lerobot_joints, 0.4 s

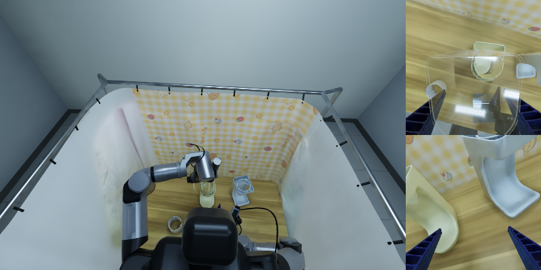R joints -28 -48 79 -128 36 85 28, 357 -152 117, 89 -3 -45, -20 -92 -33, 102. L joints -114 40 -75 -88 94 91 1, 419 13 347, 29 6 -95, 22 -97 1, 94. Camera -60 -7 1278, 66 2 -75, 4 -100 1
{"right_j1.pos": -28.3, "right_j2.pos": -48.2, "right_j3.pos": 79.0, "right_j4.pos": -127.8, "right_j5.pos": 36.3, "right_j6.pos": 84.8, "right_j7.pos": 28.4, "right_grip.pos": 99, "left_j1.pos": -114.0, "left_j2.pos": 40.2, "left_j3.pos": -75.3, "left_j4.pos": -87.6, "left_j5.pos": 94.0, "left_j6.pos": 90.5, "left_j7.pos": 0.8, "left_grip.pos": 91}

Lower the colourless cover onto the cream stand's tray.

{"right_j1.pos": -33.2, "right_j2.pos": -47.0, "right_j3.pos": 78.3, "right_j4.pos": -132.2, "right_j5.pos": 24.1, "right_j6.pos": 86.4, "right_j7.pos": 15.3, "right_grip.pos": 100, "left_j1.pos": -112.9, "left_j2.pos": 30.3, "left_j3.pos": -76.5, "left_j4.pos": -69.0, "left_j5.pos": 93.9, "left_j6.pos": 88.0, "left_j7.pos": 19.1, "left_grip.pos": 72}
